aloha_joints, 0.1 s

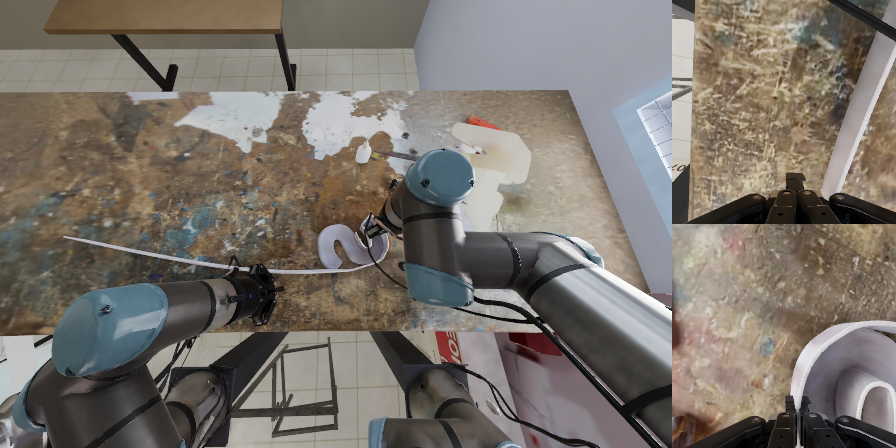R joints 88 -83 127 -135 -90 -26, 436 -178 42, 0 0 -100, -42 91 0, 5. L joints 38 -106 149 -147 -98 27, 278 101 67, 4 -27 -96, 98 17 -1, 0. Camera 318 -43 565, 25 -1 -97, -1 -100 0
[0.657, -1.842, 2.602, -2.567, -1.706, 0.472, 0.00, 1.544, -1.445, 2.223, -2.350, -1.570, -0.459, 0.05]

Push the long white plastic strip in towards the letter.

[0.468, -1.590, 2.458, -2.692, -1.644, 0.244, 0.00, 1.544, -1.445, 2.223, -2.350, -1.570, -0.459, 0.00]
